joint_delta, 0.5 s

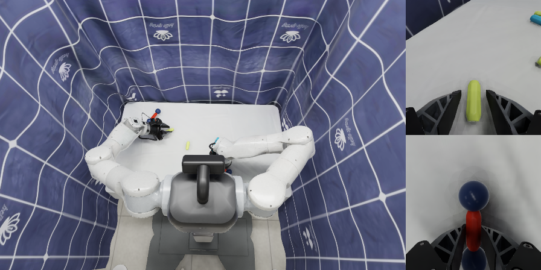R joints -8 -49 -30 -118 111 54 -40, 254 -104 25, -2 0 -100, 86 -51 -2, 18. L joints 37 -37 -6 -62 -47 -3 -43, 492 223 21, 33 -67 -66, -90 -44 0, 34. Camera -177 -8 1230, 47 2 -88, 3 -100 0

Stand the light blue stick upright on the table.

R579469429495518453529515 L503485503519504494500470
